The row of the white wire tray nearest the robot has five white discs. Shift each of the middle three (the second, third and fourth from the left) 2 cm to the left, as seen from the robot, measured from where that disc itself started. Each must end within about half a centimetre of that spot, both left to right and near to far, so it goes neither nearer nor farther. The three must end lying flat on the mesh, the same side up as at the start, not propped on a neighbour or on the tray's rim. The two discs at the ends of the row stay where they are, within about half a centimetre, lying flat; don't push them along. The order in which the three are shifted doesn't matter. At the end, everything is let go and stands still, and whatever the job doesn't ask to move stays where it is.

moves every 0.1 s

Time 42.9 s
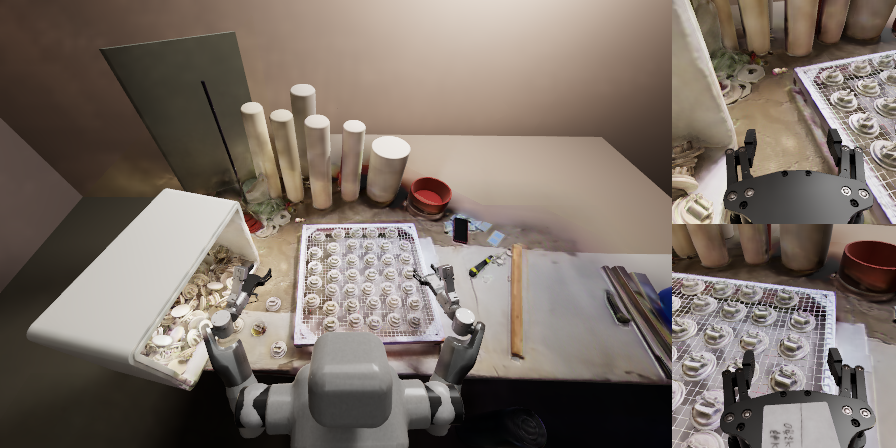C551 R595736383477526594597497525071e587763260 L429734382525524594597500474070e437763260

R493502496499496498472
R485504491497491497472
R477506486496487495481
R473508483495485494500
R471509482495483493500
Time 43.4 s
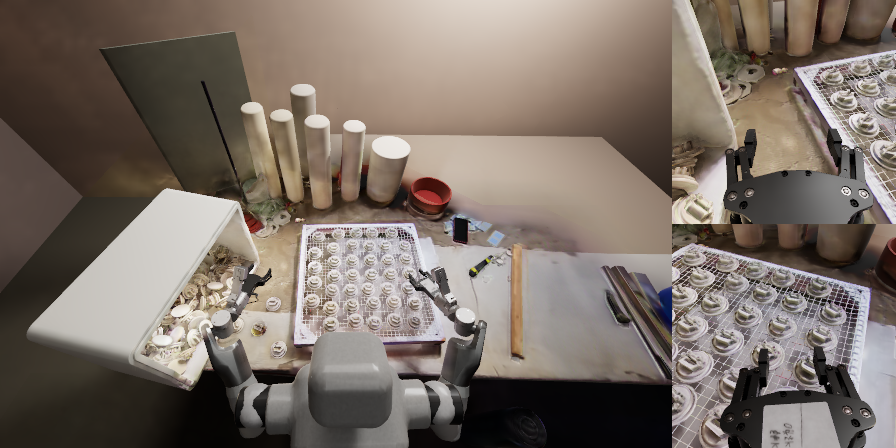C551 R585738377461534586590493544043e595760257 L429734382525524594597500474070e437763260

R471509482495483493500
R472510482495483493500
R471510481495483493500
R471511481495483493500
R471511482495483493500
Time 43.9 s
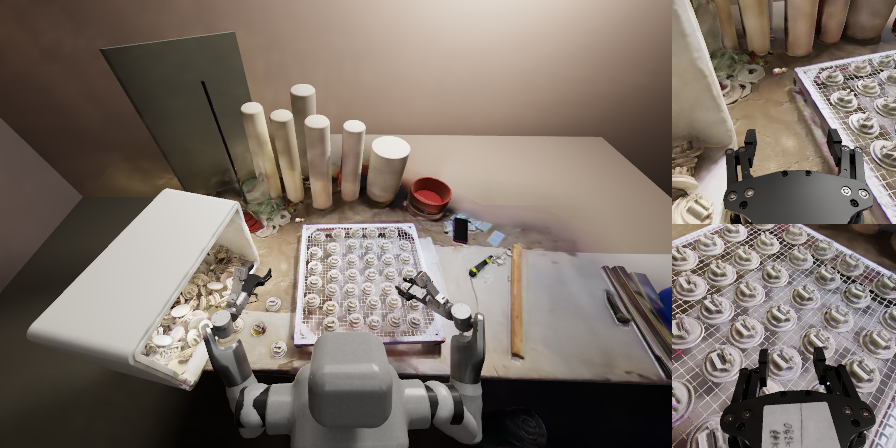C551 R571743369443545569573488567043e606754256 L429734382525524594597500474070e437763260

R471512482495483494500e532477503
R472512482495483494500e533474506
R474516481494483492500
R472514481495483493500
R471512482495483493500
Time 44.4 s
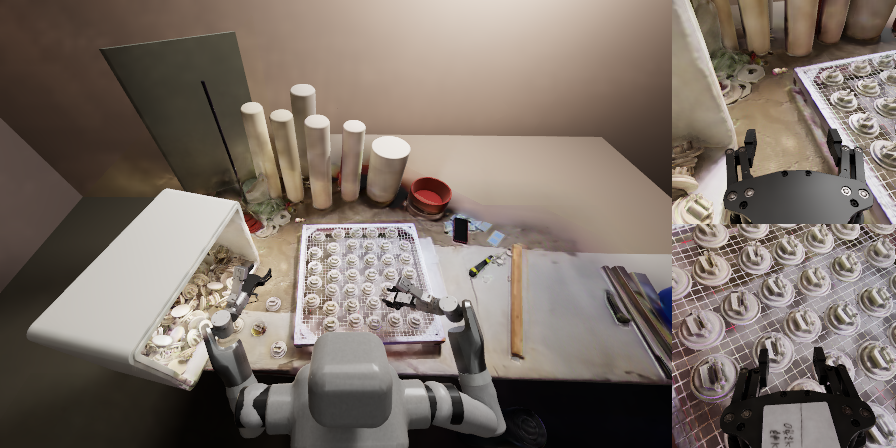C551 R554750358431559542545490589043e619743261 L429734382525524594597500474070e437763260

R471513482495483493500e525471523
R472513483495483493500e524469526
R475516483495483492500
R475513484496484494500
R479510487497487495500e505485527
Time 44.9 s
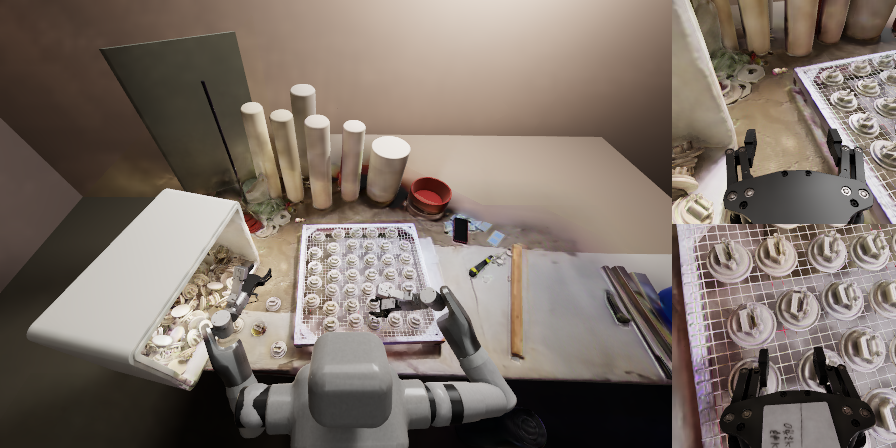C551 R540757349429569515516495599043e626734274 L429734382525524594597500474070e437763260

R483507490497489496500e506484523
R493504496499494497500
R493503497499495498500
R492505495499495498500
R490504495499495499500e503489512
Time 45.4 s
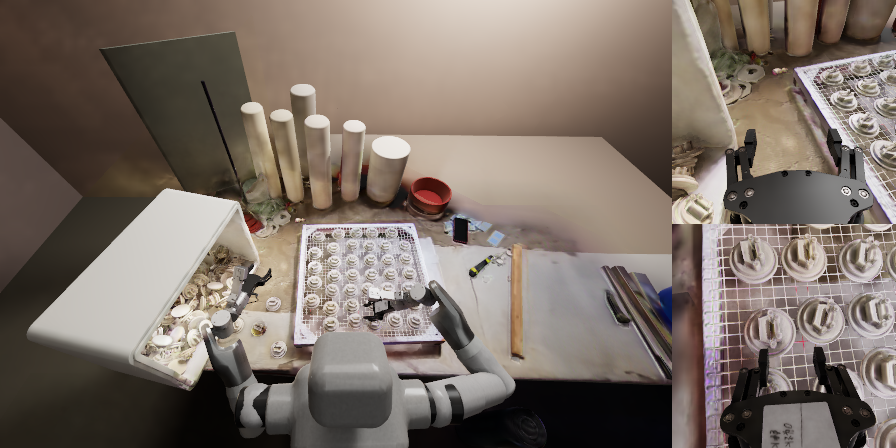C551 R534760346431572504504498600043e627730281 L429734382525524594597500474070e437763260

R492503496499496499500e505486512
R497504498499496497500
R496503497499497498500
R495502498499497499500
R494502497499497499500e502491508
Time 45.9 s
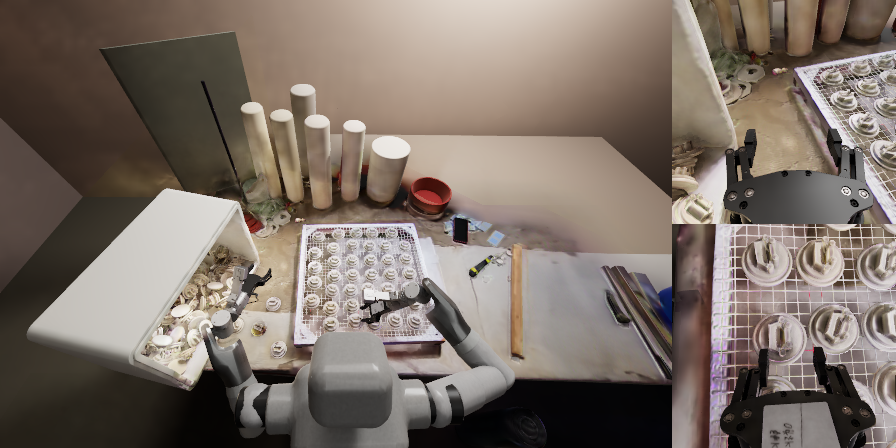C551 R531761344433574498498500600043e627727285 L429734382525524594597500474070e437763260

R495502498500497500500e503488508
hold
hold
hold
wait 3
R496503498
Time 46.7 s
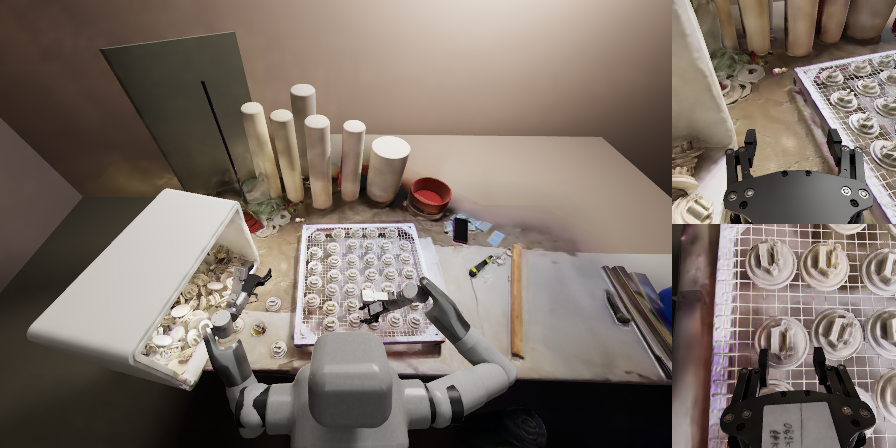C551 R531762343433574497496500600043e628725287 L429734382525524594597500474070e437763260

R492506495500501500500
R489508493
R490509494499501500500
R493506496e500498502
R494505497500500500493e501497503
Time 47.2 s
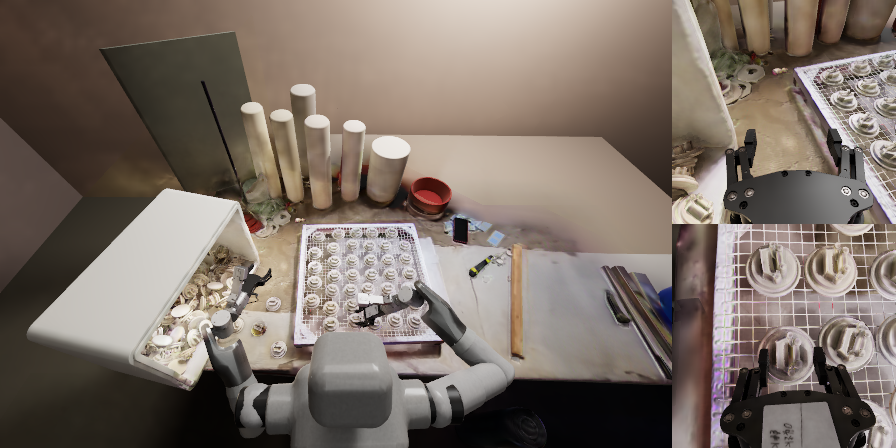C551 R527766342433574498498500600042e627726287 L429734382525524594597500474070e437763260

R495505498501500499493
R495505498500500500495
R494505498
R496504499
R498502499500500500478
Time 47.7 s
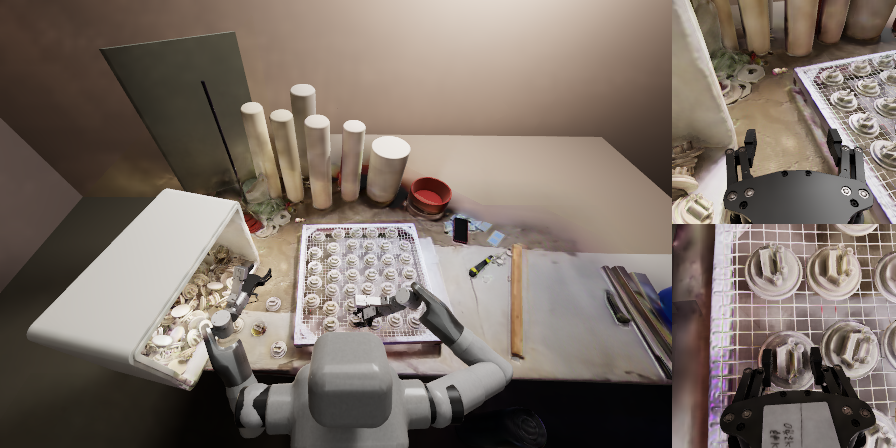C551 R525767341433574499498500600037e627726288 L429734382525524594597500474070e437763260

R499501499500500500478
R499500499500500500486
R499500499500499500489
R499500499500499500489
R499500499500500500489
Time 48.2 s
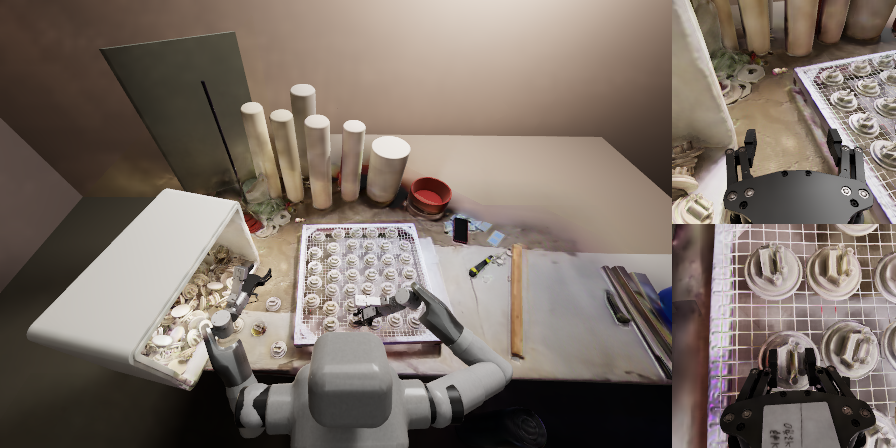C551 R525768341433574499498500600026e626726288 L429734382525524594597500474070e437763260

R499498499
R500495500
R500496500
R500497501
hold
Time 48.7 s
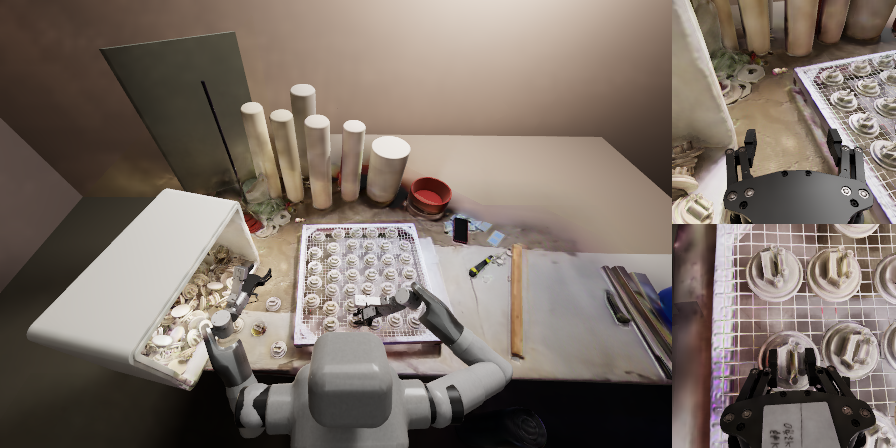C551 R525767341433574499498500600026e626726288 L429734382525524594597500474070e437763260

hold
R496499500
R493499501
R493500501
R494500501
R494501501
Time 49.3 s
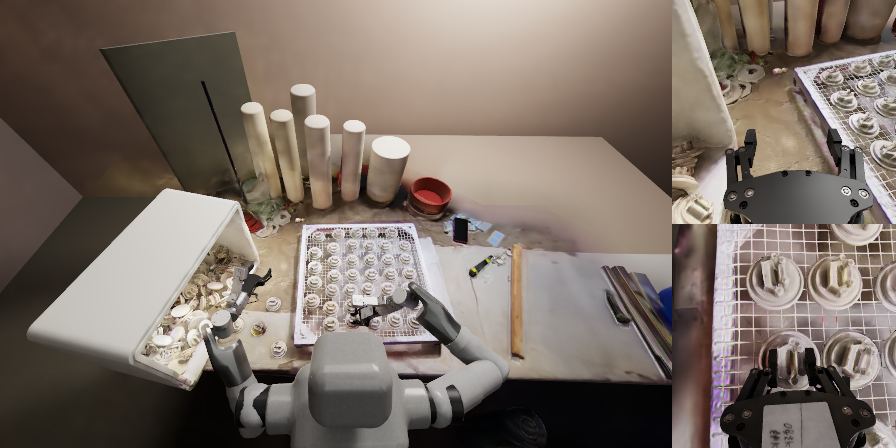C551 R522767341433574499498500600026e625728290 L429734382525524594597500474070e437763260

R493500501
R495500501
R498502502
R499504502
R499503501500500500517
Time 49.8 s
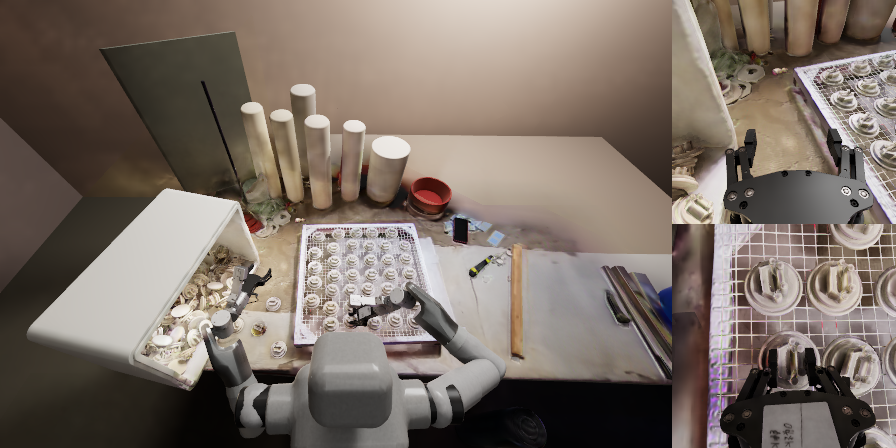C551 R520767341433574499498500600026e624729291 L429734382525524594597500474070e437763260

R499501500500500500517
R500501500500500500513
hold
hold
hold
R509494500500501500500
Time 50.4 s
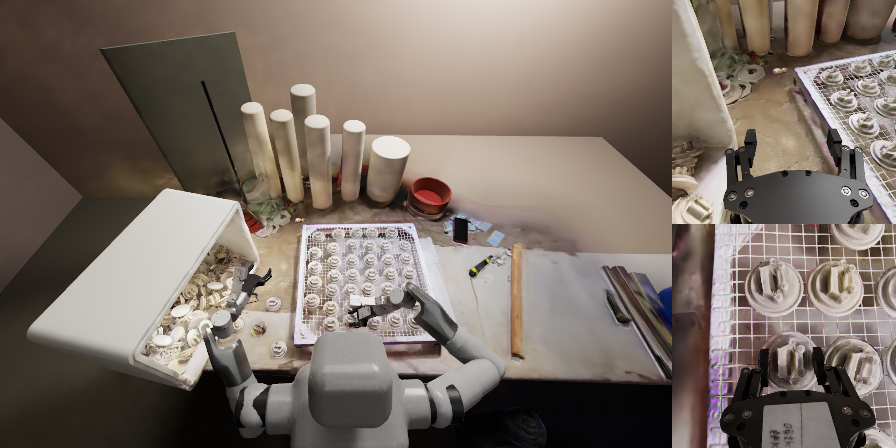C551 R521767341433574499498500600041e625728290 L429734382525524594597500474070e437763260

R517487500500502500500
R526485500500505500500
R530487499500506500500
R535492498501506499500
R535495497501506499500
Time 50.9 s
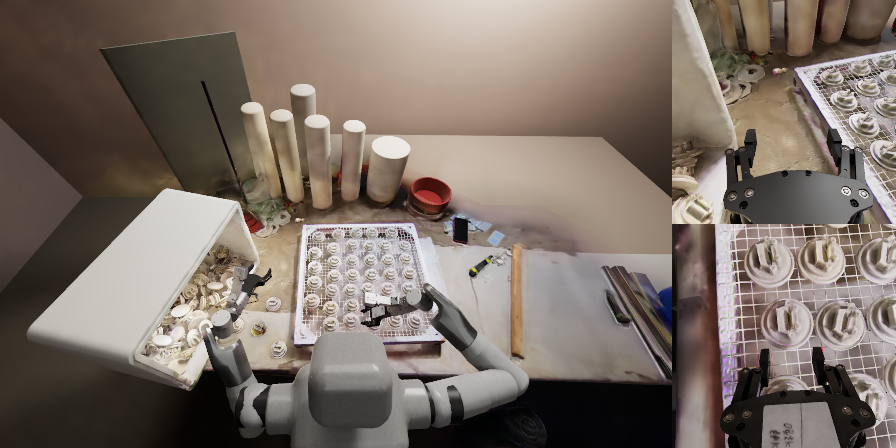C551 R534761341432574505507500600041e632719280 L429734382525524594597500474070e437763260

R528497497500505499500
R523499497499503499500
R520500497500502499500
R519500498500503499500
R515500498
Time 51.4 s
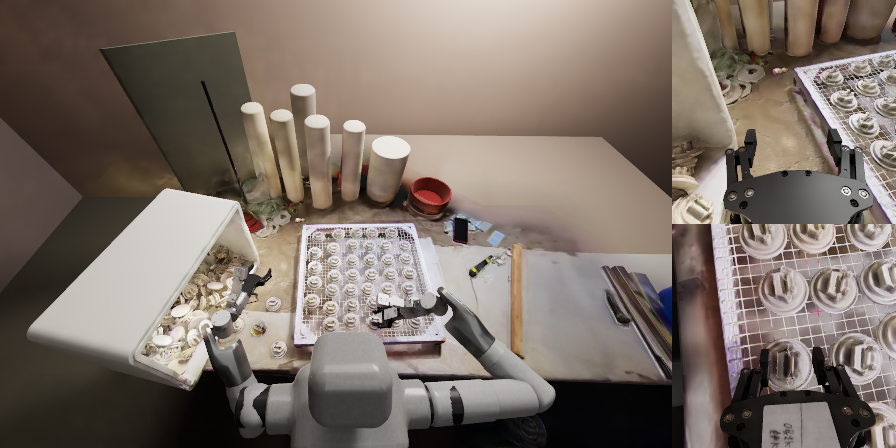C551 R544760339433574508512500599041e637709272 L429734382525524594597500474070e437763260

R512500499
R509500499
R509500500500502499500
R508500500
R508500499
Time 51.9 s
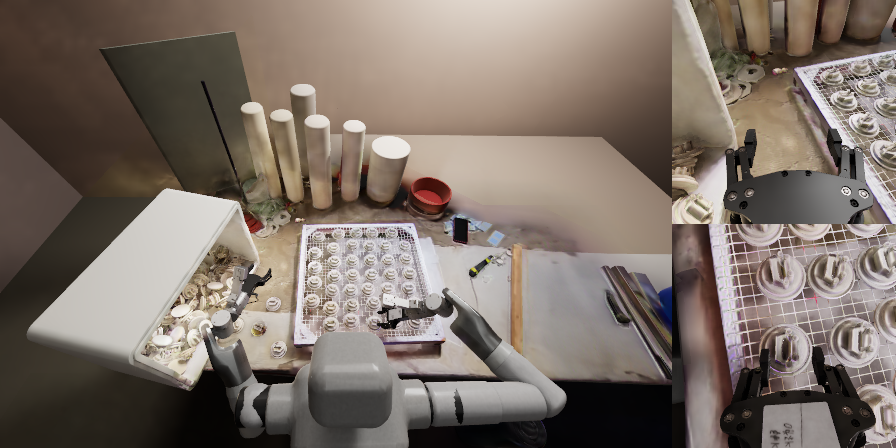C551 R548760339434574509514500599041e638702269 L429734382525524594597500474070e437763260

R507500498
R506500500
R503500500
hold
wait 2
R496504500500501500500
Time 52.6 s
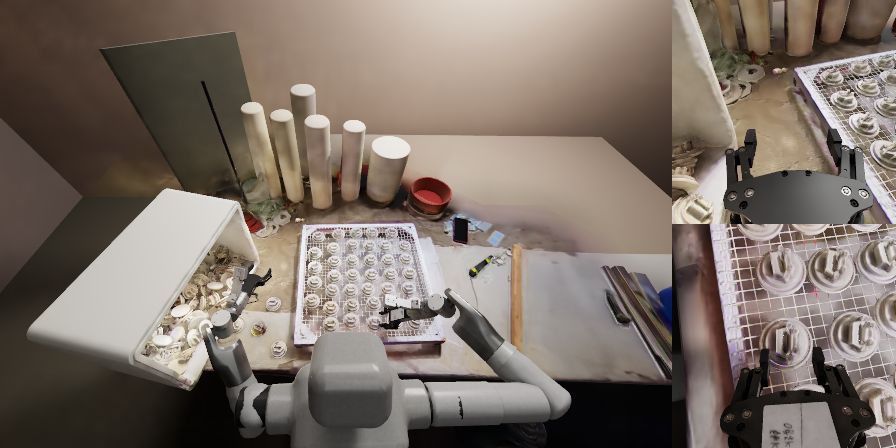C551 R550760339434575510514500599041e639700268 L429734382525524594597500474070e437763260

R492509499
R490512498500502500500
R490511499
R493508498
R493506499499500501494
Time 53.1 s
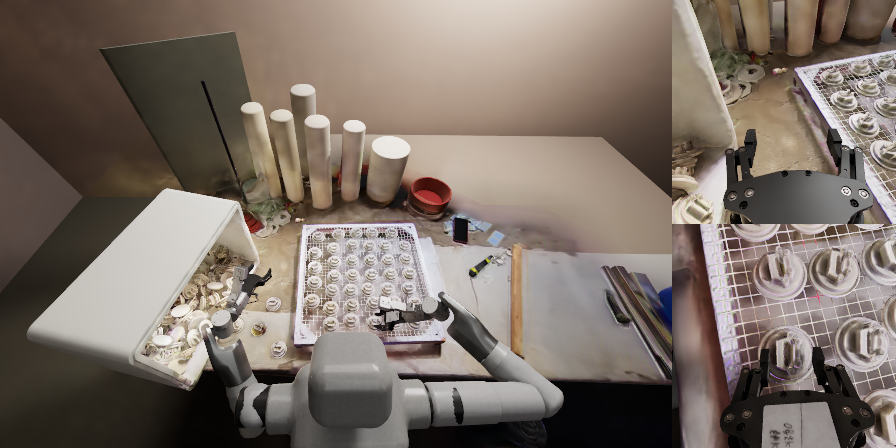C551 R546765339434575511516500599040e638705269 L429734382525524594597500474070e437763260

R495506500499500501494
R495506500
R496505500
R497504500
R498502500500501500478
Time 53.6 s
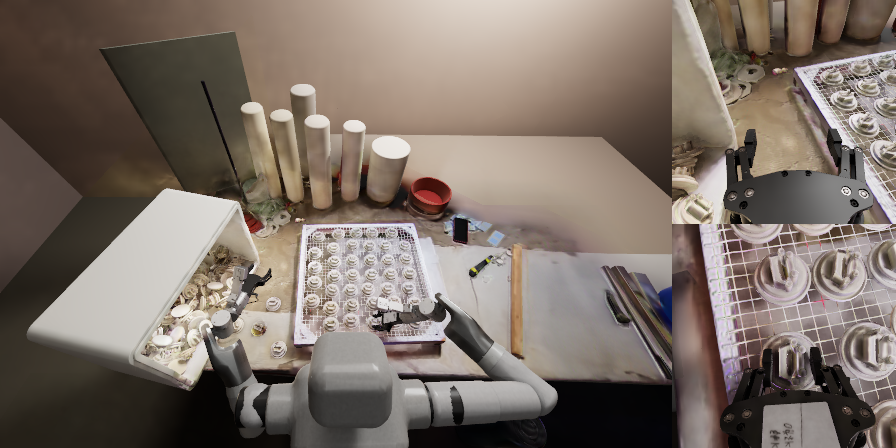C551 R544767339434574511517500599032e637708270 L429734382525524594597500474070e437763260

R500501501500501500478
R500500499500500500486
R500501499500500499489
R500501499500500499489
R500500500500500500489
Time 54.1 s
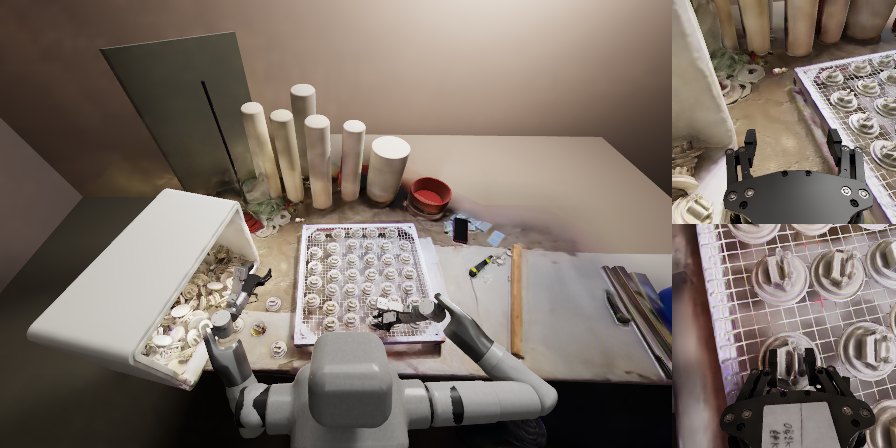C551 R544767339434574512517500599026e637708270 L429734382525524594597500474070e437763260

R500498500
R500495500
R500496500
R500497500
hold
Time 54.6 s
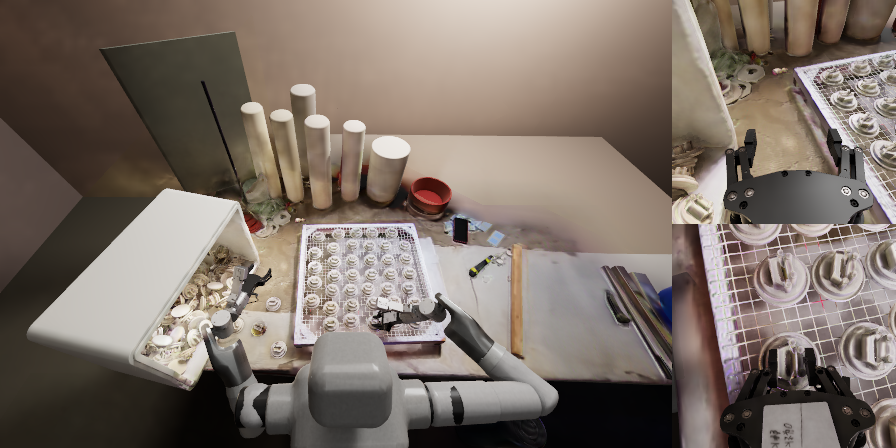C551 R544767339434574511517500599026e637708270 L429734382525524594597500474070e437763260

hold
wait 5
R496500501
R492501501
R492500500
R493500500
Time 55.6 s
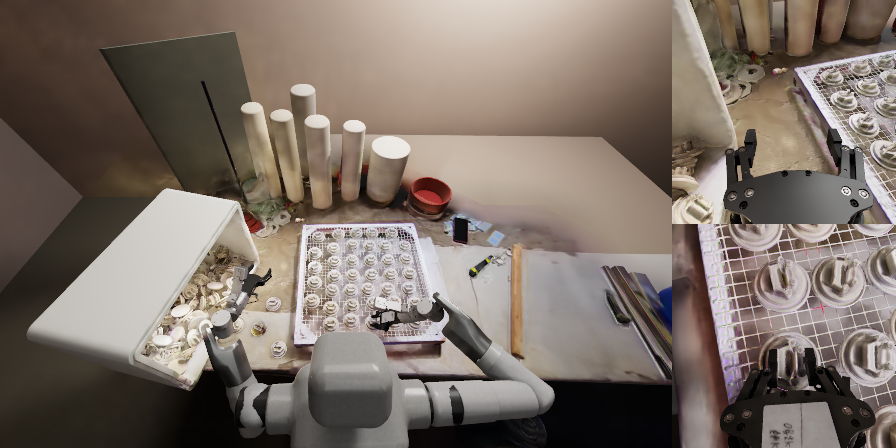C551 R542766339434574512517500598026e637710271 L429734382525524594597500474070e437763260

R493501501
R492500500
R494500500
R496502501
R497504500
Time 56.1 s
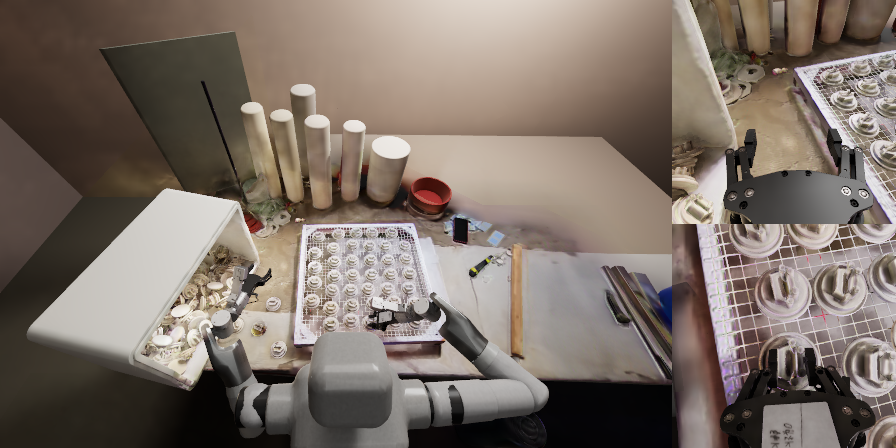C551 R540767339434574512517500599026e636713272 L429734382525524594597500474070e437763260

R499503500500500500517
R500502500500500500517
R500502500500500500513
hold
hold
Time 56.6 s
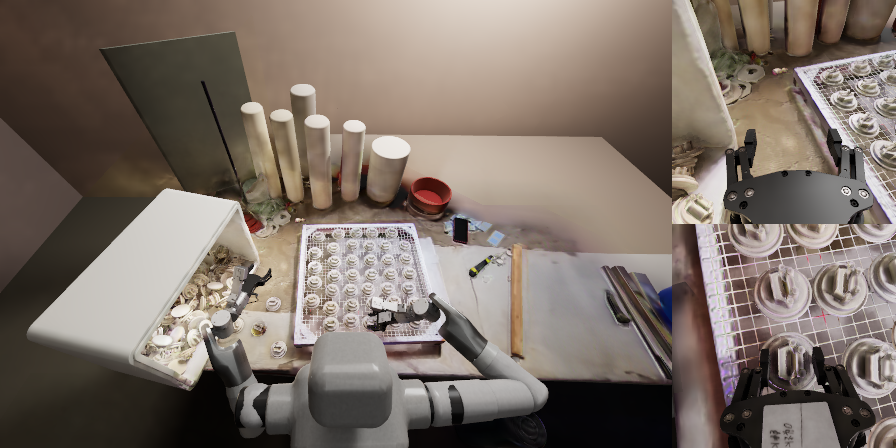C551 R540767339434574512517500599041e636711272 L429734382525524594597500474070e437763260

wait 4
R508493500500502500500
R517486499500504500500
R528485500500508499500
R533489499500511499500
R537494498500511498500
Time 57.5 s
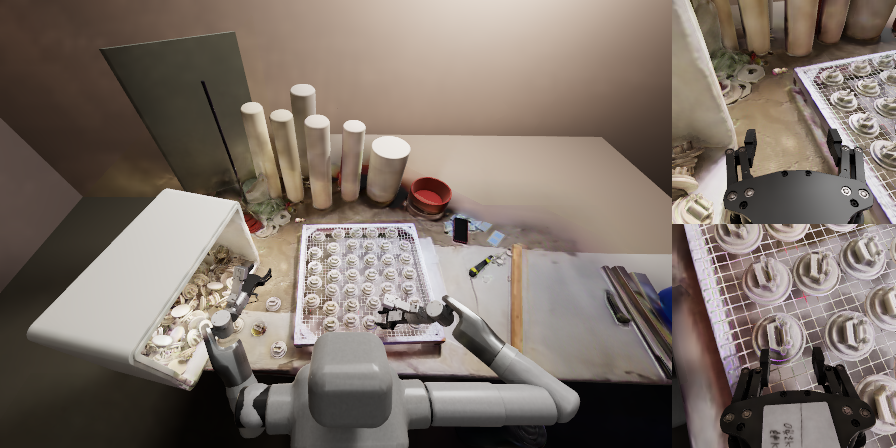C551 R550761340434572521530500595041e639692266 L429734382525524594597500474070e437763260

R538498497499509497500
R532500497499507497500
R526500500499506498500
R522500500499505499500
R519499501500504499500
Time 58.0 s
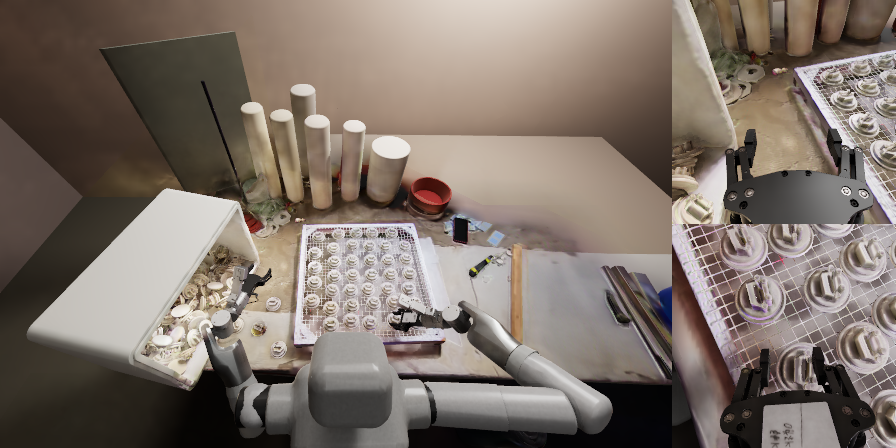C551 R563760339438574527540500592041e636671261 L429734382525524594597500474070e437763260

R516499501500503499500
R512499501
R510499500500502500500
R508499500e500502492
R508500500500502500500e501504492
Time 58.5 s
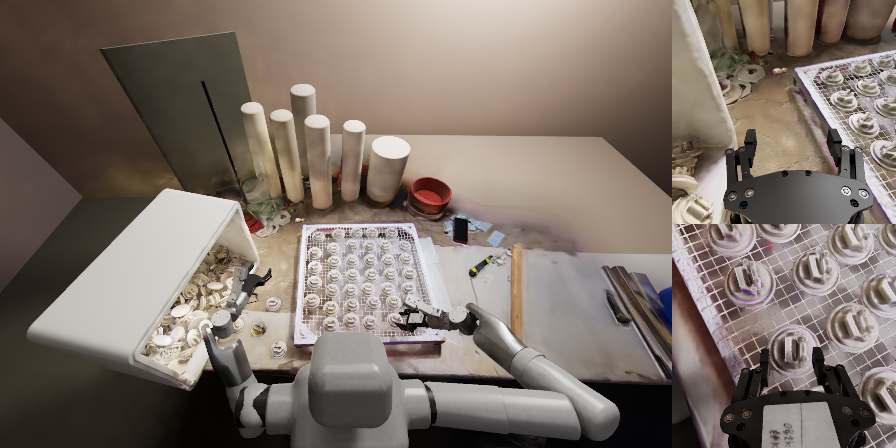C551 R568760339440574529544500590041e634668258 L429734382525524594597500474070e437763260

R506498502
R507498501500502500500
R506499501
R503499500
Re501504497
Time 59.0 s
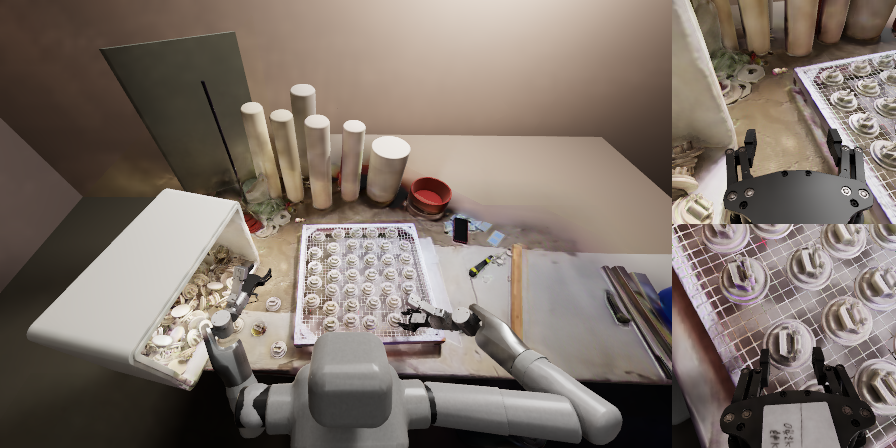C551 R571760339440574530546500589041e634668257 L429734382525524594597500474070e437763260

Re501504497
hold
hold
hold
R497505501
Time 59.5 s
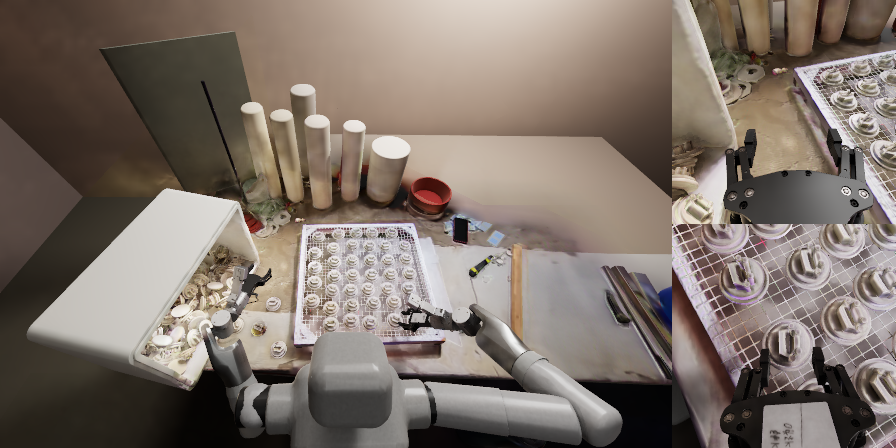C551 R571760339440574530545500589041e635669257 L429734382525524594597500474070e437763260

R495510504
R492512505500499500500
R493511504
R495508503
R496507503500500500494
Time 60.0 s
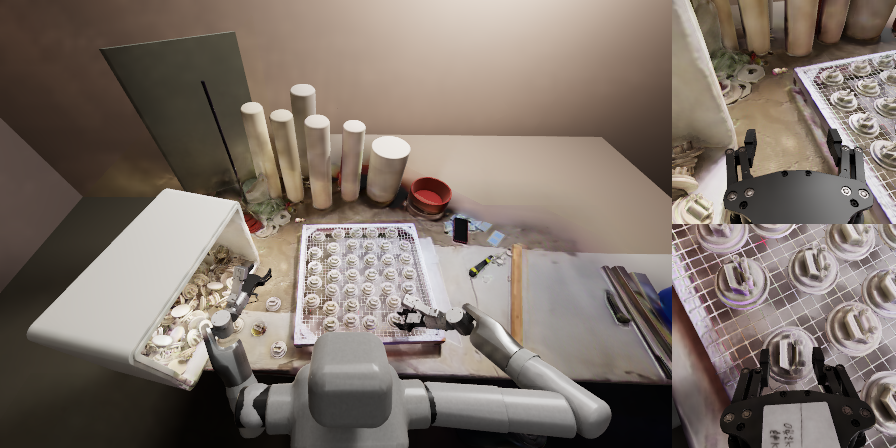C551 R567765341440574530544500590040e637675260 L429734382525524594597500474070e437763260

R496506503500500500494
R496506503
R497506503
R498504502
R499502501500500500479
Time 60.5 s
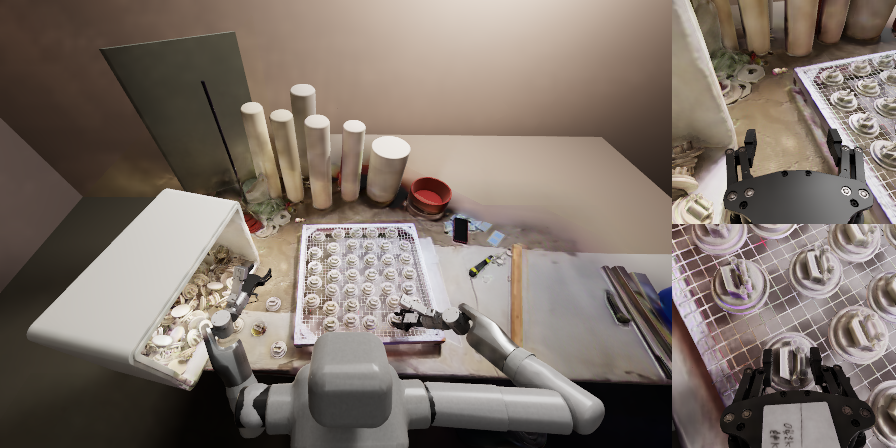C551 R566767342440574529544500590033e638679261 L429734382525524594597500474070e437763260

R501501501500500499479
R501501501500500499486
R501501501500500500489
R500501500500500500489
R500500500500500500489
R500498500
R501496500
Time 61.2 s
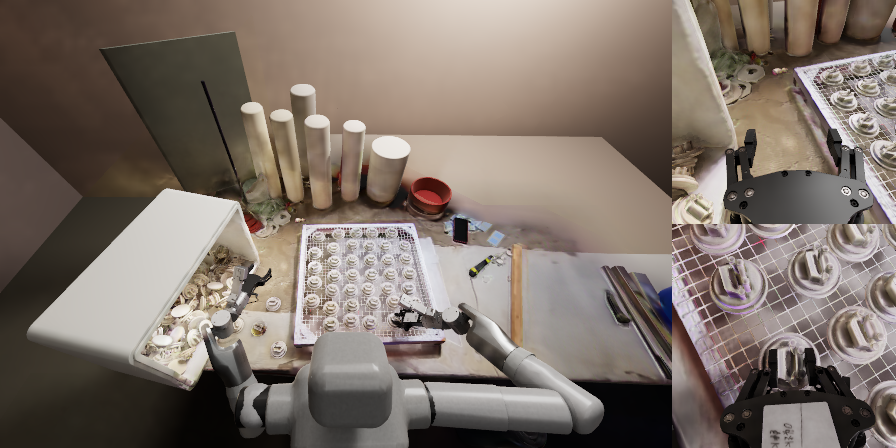C551 R566767342440574529544500590026e638679261 L429734382525524594597500474070e437763260

R500496500
R500497500
R500498500
R500498501
R499498501
R499498501
hold
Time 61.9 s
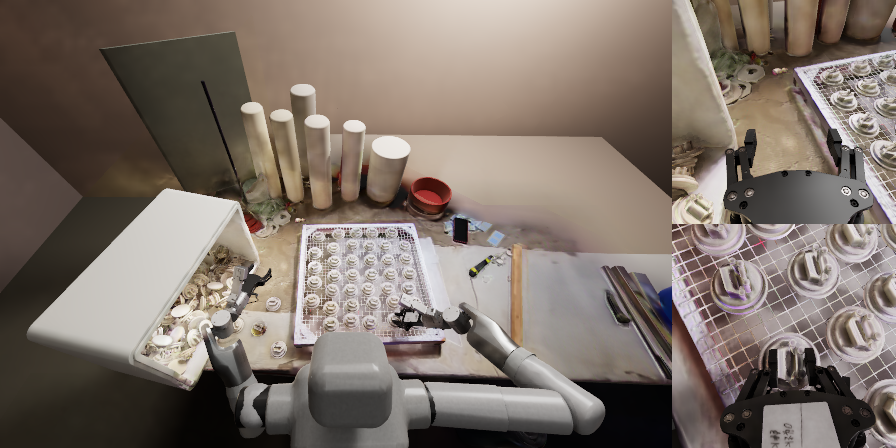C551 R566766342440574529544500590026e638679261 L429734382525524594597500474070e437763260

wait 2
R495500500
R492500501
R492500501
R494500501
R494501501
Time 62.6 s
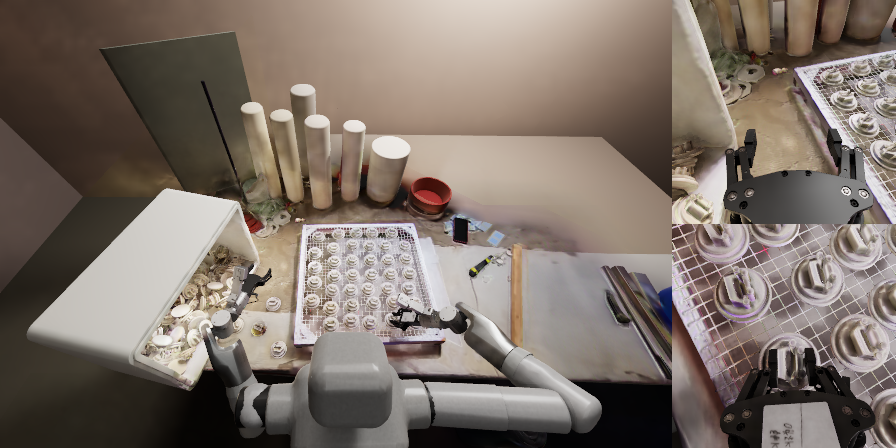C551 R563766342440574529544501590026e638681262 L429734382525524594597500474070e437763260

R493501501
R494501500
R496502500
R498504501
R499503500500500500517
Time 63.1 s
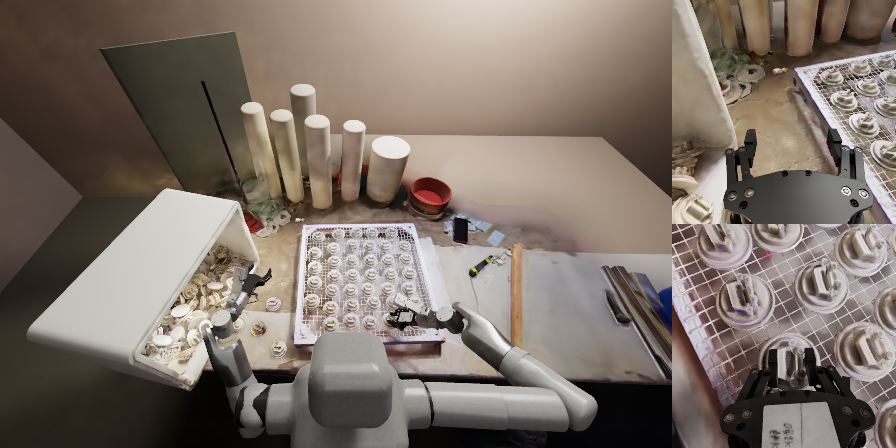C551 R561767342440574529544500590027e638683262 L429734382525524594597500474070e437763260

R500502500500500500517
R500502500500500499513
R500501500
R500501501
hold
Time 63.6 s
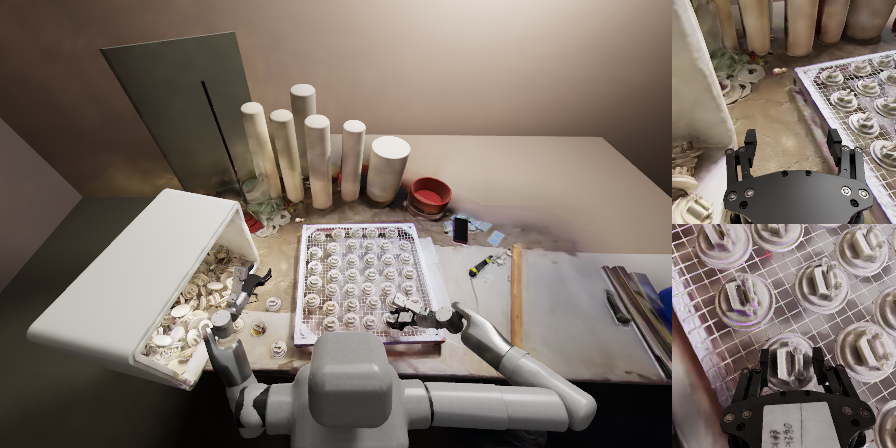C551 R561767342440575529544500590041e638682262 L429734382525524594597500474070e437763260

hold
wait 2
R512486495
R523471489
R534465486500500498529
R537466484500500499529
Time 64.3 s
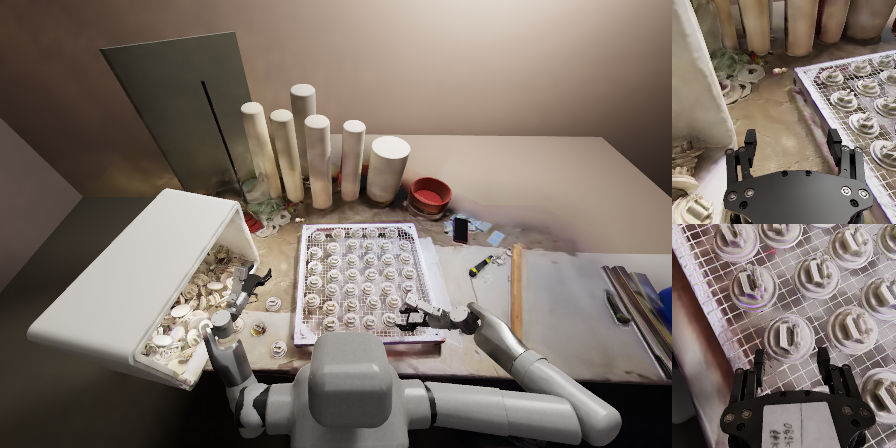C551 R569756337439574528543501590058e634668255 L429734382525524594597500474070e437763260

R539466484501501499519
R542467484501502498505e480480460
R526480491e491496473
R509492501
hold
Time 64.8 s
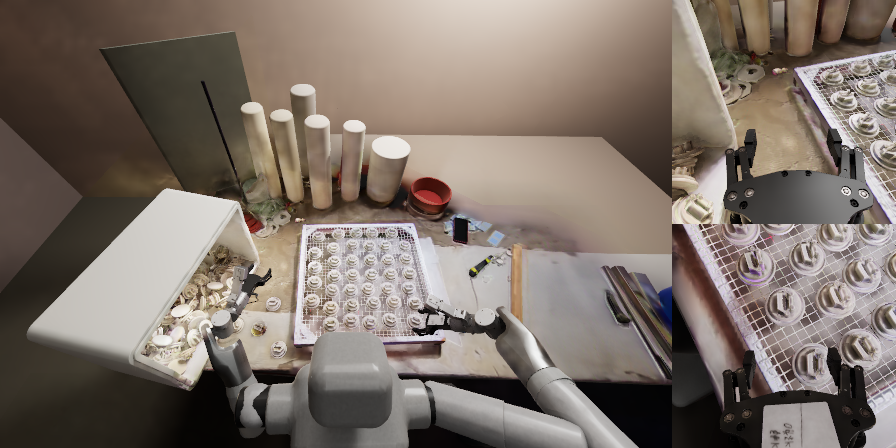C551 R581746333440575530544500590069e627659243 L429734382525524594597500474070e437763260

hold
hold
hold
hold
hold
